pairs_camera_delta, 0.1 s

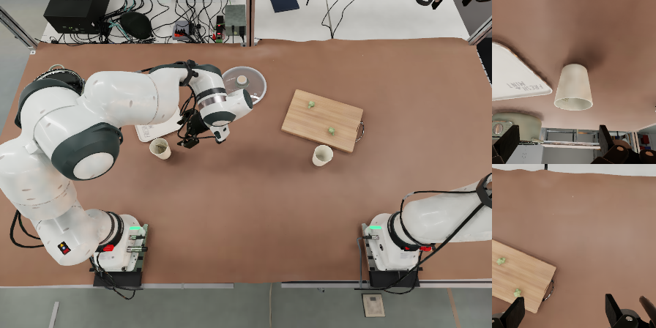R 611 -477 747, 4 26 97, 100 -9 -1, 89. L -272 -120 992, -79 27 55, 9 94 -32, 89. Camera 1037, -1 -35 -94

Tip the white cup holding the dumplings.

L: position x=-19 y=+23 z=+40 rotation rx=-2.0 ry=-5.1 rz=+6.7
